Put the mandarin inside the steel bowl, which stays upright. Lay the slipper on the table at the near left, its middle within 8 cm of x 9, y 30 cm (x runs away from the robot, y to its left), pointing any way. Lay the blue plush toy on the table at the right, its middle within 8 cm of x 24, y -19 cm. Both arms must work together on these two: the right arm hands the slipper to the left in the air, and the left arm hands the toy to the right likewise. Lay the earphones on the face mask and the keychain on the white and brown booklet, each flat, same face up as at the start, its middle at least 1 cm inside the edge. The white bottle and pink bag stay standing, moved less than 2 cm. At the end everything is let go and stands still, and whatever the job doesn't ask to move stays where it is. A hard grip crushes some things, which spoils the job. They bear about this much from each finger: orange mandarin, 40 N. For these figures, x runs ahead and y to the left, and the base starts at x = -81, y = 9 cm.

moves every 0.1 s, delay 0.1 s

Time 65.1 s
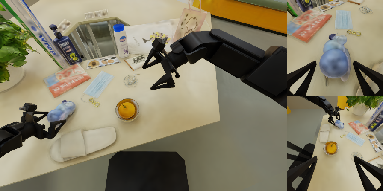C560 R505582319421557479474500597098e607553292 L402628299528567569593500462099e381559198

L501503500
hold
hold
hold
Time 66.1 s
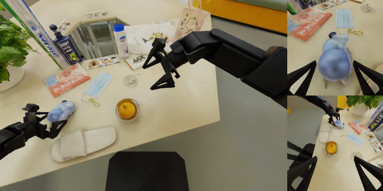C560 R505582319421557479474500597098e607553292 L402629299528567569593500463097e381560198

L500499500500500500488
L500499500500500500488
L500499500500500500488
L500499500500500500488
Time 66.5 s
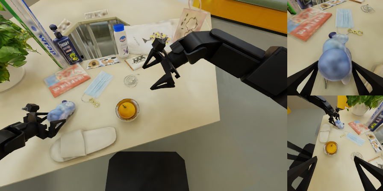C560 R505582319421557479474500597098e607553292 L402629299528567569593500463079e381560198

L500499500500500500488
L500499500500500500488
L500499500500500500488
L500499500500500500488
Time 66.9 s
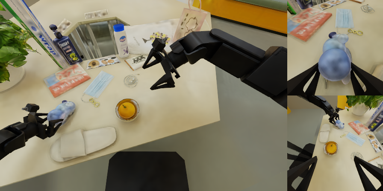C560 R505582319421557479474500597098e607553292 L402629299528567569593500463068e381560198

L500499500500500500494
L500499500500500500494
L500499500500500500494
L500499500500500500504
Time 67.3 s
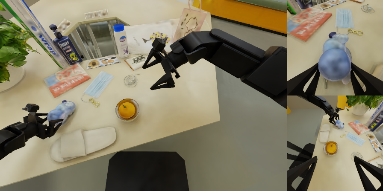C560 R505582319421557479474500597098e607553292 L402629299528567569593500463068e381560199

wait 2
R500501500 L501496500
R501503500499500501500 L502493500500501500500
R502509501499500503500 L508478501500506500500
R504515504499501503500 L513464503500511500500
R503515503497503502500 L523450507502515500500
R501512501497502501500 L530448509503517501500
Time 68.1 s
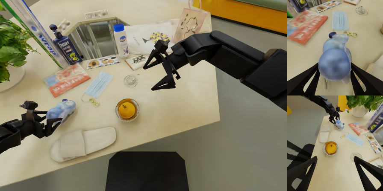C560 R506585319419554478474499597098e607555291 L406620300535568565588499453068e378556201

R500505501 L543456508502518500500
R500504502 L549464508502518500500
R499503500 L562471511502519499500
R499503500 L570475512502520498500
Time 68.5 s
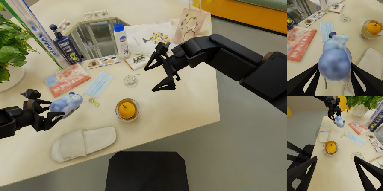C560 R506586319419554478474500597098e607556290 L422609303547569555576500435068e375552209

R499503500 L575476513502521498500
R499503500 L575478511502521498500
R499503500 L578478511502521497500
L578479509501521497500
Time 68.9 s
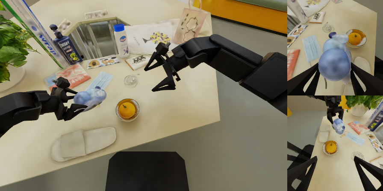C560 R507586319418554479475500597098e607556290 L446604308558569543558501419068e377560223

L575478510502520497500
L572479510502519497500
L559483506501516497500
L546487506500512497500
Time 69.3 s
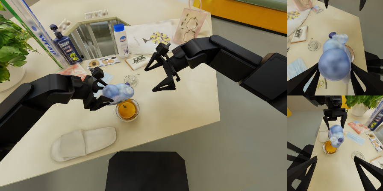C560 R507587319418554479475500597098e607557290 L478596312570567525532501405068e388573245

L522495503499506500500
L511497502
L503498499
L502498499
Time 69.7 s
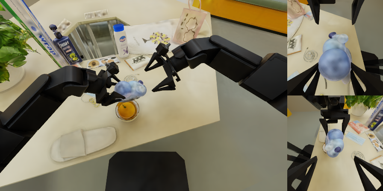C560 R507587319418554479475501597098e607557290 L483596313571568520527501404068e393576252

L501497499
L501498499
L501498499
L501498499
L500498499
L500498499
L500498499
hold
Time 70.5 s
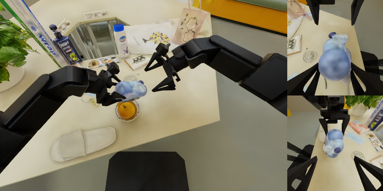C560 R507587319418554479475501597098e607557290 L484596313571567520527501404068e393576253

L500498499
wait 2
R497501499
R494503498
R483510493
R474517490
R469517487
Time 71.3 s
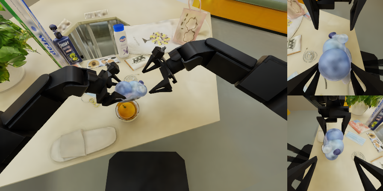C560 R503590319419555480476500597098e605559290 L484596313571567520527500404068e393576253

R471516489
R482510494
R491507496
R498504498
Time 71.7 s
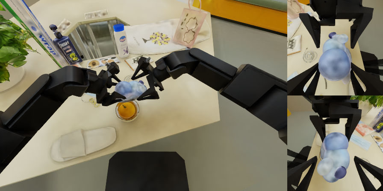C560 R493596315418553479475500597098e598566291 L484596313571567520527500404068e393576253

hold
hold
hold
R499500499500500499494
R499500499500500500494
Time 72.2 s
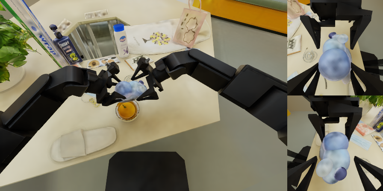C560 R493596315418553479475500597097e597566291 L484596313571567520527500404068e393576253

R499498499500499500488
R500499499500499500488
R500499500500500500488
R501500501500500499488
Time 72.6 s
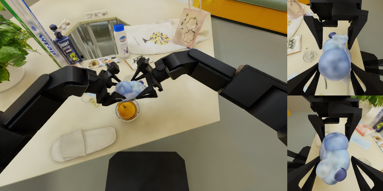C560 R492596315418553479475500597080e597566291 L484596313571567520527500404068e393576253

R501499500500500500488
R500499501500500500488
R500499500500500500488
R500499501500500500488
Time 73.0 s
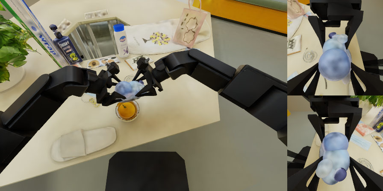C560 R492596315418553479476500597060e597566291 L484596313571567520527500404068e393576253

R500499500500500500488
R500499500500500500488
R500499499500500500494
R500499499500500500494
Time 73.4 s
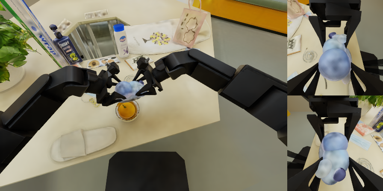C560 R492596316418553479476500597059e597566291 L484596313571567520527500404068e393576253

R500499499500500500494
R500499500500500500504
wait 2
L500499500500501500533
L500499500500501500533
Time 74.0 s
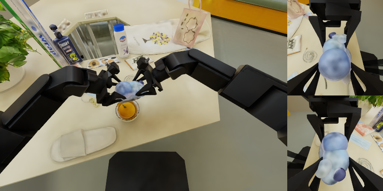C560 R492596315418553479475500597059e597566291 L484596313571567520527500404078e393576253

L500499501500500500522
R501498501 L500499501500500499505
R500498500
hold
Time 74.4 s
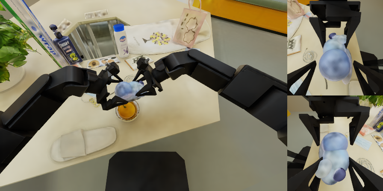C560 R492596315418553479475500597059e597566291 L484596313572567520526500404099e393576253

R501498500
R501498501 L497498500
L495495499
R505499502 L484487498
R509499503 L474479496500498501500
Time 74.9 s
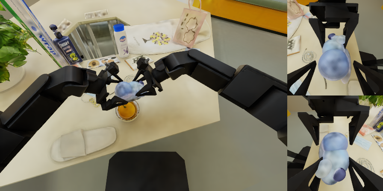C560 R492596315418553479475500597059e598566290 L482594312573566518526498403099e391574251

R522500507 L468480496501493503500
R537502513 L471484495501489502500
R554508525501507498500 L477498494498483501494
R561509532501511498500 L481509497497478501494
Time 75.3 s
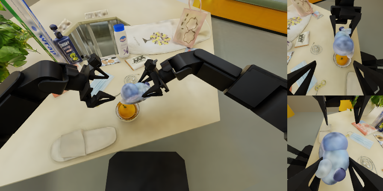C560 R503598317418553478474500597059e604564287 L470589313567568530543498410097e385570244

R564512532500513499500 L484515499498474502490
R563518531499514499500 L486515500497471501494
R562521529498514499500 L490514498497472499491
R563519530499514499500 L490513499497471499495
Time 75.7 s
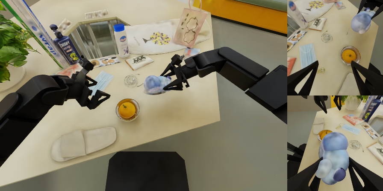C560 R526603328416553491489499599059e614561281 L461597315546572552577496437085e388576233

R561518530499514499500 L488514500497470500492
R560521529498514499500 L491513500497471499495
R547525523498511499500 L490514500497471499492
R537529518498509499500 L489515501497470500495
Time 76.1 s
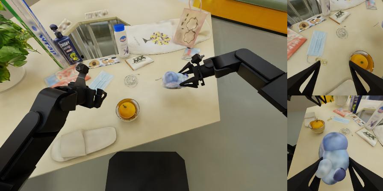C560 R547611338416554504504498600059e618561277 L452603317516576563598497479074e401589227

R519534509498506500500 L490518501496470499492
R507538504498504500500 L490523502495470499494
R495536499 L486527503494470500491
R493533497 L486528504494471500494e538517511
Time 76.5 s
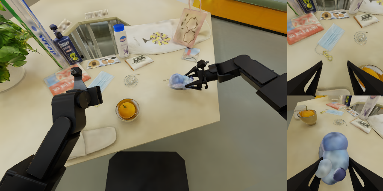C560 R553621342416554509509498600059e617562277 L446609317490578562598497519064e415598227

R497523496 L487530507495476500494e532512511
R500514497 L489535508496481501500
R500506498 L490539504496487501500
R499505498 L493540503497493500500
